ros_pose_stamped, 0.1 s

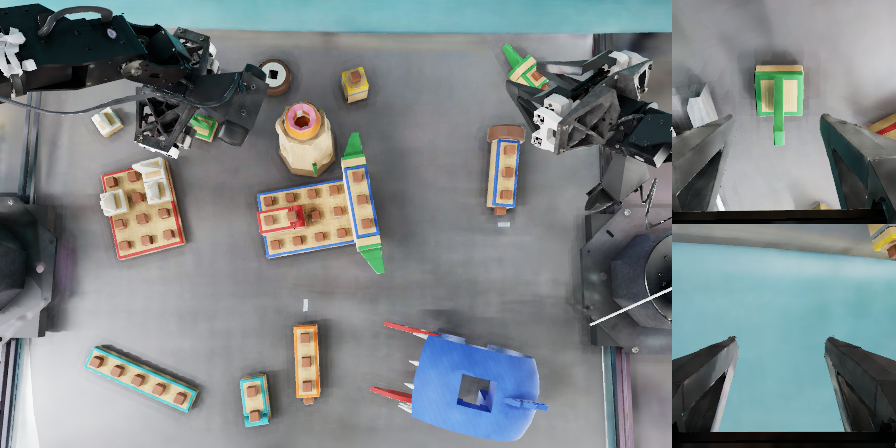R 238 -260 151, 57 57 -60, -57 79 21, 47. L 217 177 62, 0 0 -100, -96 30 0, 47. Camera -13 -23 721, 12 0 -99, 2 -100 0
right_pose: {position: {x: 0.2376, y: -0.2602, z: 0.1515}, orientation: {x: -0.230, y: 0.863, z: 0.224, w: 0.389}}
right_gripper: {position: 0.0470}
left_pose: {position: {x: 0.2172, y: 0.1772, z: 0.0617}, orientation: {x: 0.593, y: -0.805, z: -0.001, w: 0.001}}
left_gripper: {position: 0.0471}

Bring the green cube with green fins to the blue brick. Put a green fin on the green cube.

right_pose: {position: {x: 0.2525, y: -0.2837, z: 0.1356}, orientation: {x: -0.259, y: 0.883, z: 0.180, w: 0.347}}
right_gripper: {position: 0.0475}
left_pose: {position: {x: 0.2174, y: 0.1774, z: 0.0616}, orientation: {x: 0.593, y: -0.805, z: -0.001, w: 0.000}}
